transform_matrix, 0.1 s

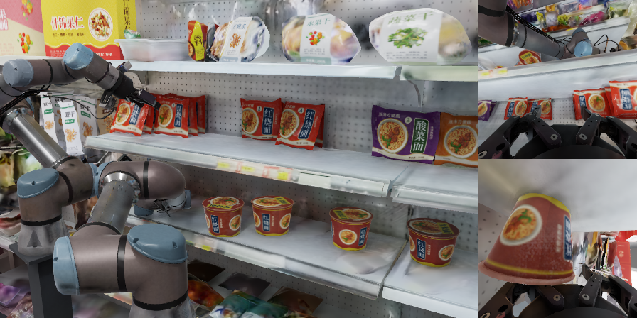R 525 617 110, 42 88 -22, -91 38 -18, 88. L 373 241 448, 83 2 -55, -2 100 0, 87. Camera -473 -996 632, 70 68 -24, 70 -72 0
right matrix: 0.071 -0.907 0.416 0.525 -0.271 0.383 0.883 0.617 -0.960 -0.176 -0.219 0.110; gripper: 0.088
left matrix: -0.553 -0.019 0.833 0.373 -0.010 1.000 0.016 0.241 -0.833 0.001 -0.553 0.448; gripper: 0.087

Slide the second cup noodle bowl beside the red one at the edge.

right matrix: 0.051 -0.891 0.452 0.523 -0.274 0.422 0.864 0.591 -0.960 -0.168 -0.223 0.108
